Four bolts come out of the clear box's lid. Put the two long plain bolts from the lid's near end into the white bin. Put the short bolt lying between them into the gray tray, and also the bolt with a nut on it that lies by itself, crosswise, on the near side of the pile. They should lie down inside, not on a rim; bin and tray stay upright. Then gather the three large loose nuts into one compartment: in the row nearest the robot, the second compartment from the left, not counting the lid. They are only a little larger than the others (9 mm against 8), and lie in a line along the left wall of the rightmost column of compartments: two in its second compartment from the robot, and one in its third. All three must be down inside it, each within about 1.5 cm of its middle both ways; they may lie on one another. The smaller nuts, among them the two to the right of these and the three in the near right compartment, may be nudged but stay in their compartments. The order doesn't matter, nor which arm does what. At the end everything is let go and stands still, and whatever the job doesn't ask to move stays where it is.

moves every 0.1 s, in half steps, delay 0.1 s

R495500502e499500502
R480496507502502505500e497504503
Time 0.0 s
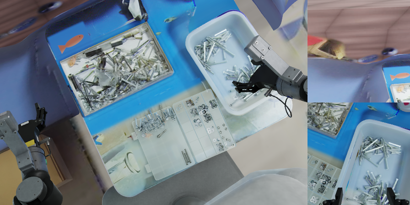C579 R563765327457583537567502574071e616684230 L419760299466557575591500541071e477697181

R460492514505504513500e493508506
R441490521508504518500e489512511
R425486525508508523500e486516514
R411478532510512528500e482518518
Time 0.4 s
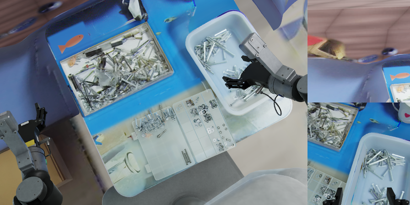C579 R556763329452578540568505573071e615685231 L419760299466557575591500541071e477697181

R401474535510514532500e478520521
R398470538507518535500e477524525
R399468540504522536500e473524528
R402466542502526538500e470524531
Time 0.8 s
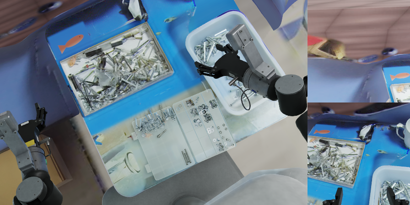C579 R535757338440560553575519563071e611690236 L419760299466557575591500541071e477697181

R408470540497532538500e467524532
R416478536493534538500e466524534
R423492529485536535500e465522537
R435508521479540530500e462522538
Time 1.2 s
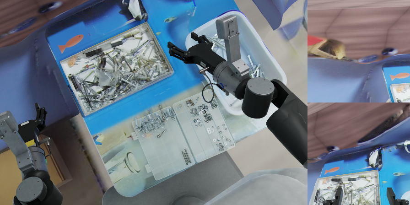C579 R519752346441546566580542542071e604694242 L419760299466557575591500541071e477697181

R440522510473540528500e462520540
R444540494467538523500e462518540
R450554479461536516500e461516542
R455564462454534511500e461512542
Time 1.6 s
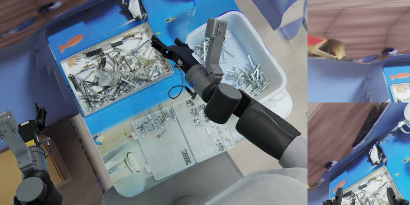C579 R509759347454553572578562504071e597698250 L419760299466557575591500541071e477697181

R463572443452532506500e462510540
R467576428451530499500e462508540
R472576410450526494500e462506540
R478568402451522493500e464504539
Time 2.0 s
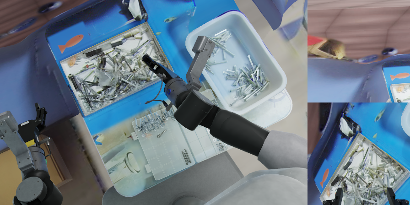C579 R504776334470576557572557462071e590700258 L419760299466557575591500541071e477697181

R487562395451520488500e466502536
R494552394454516485500e466500534
R497538397457514484500e470500531
R506528403461512484500e473498528
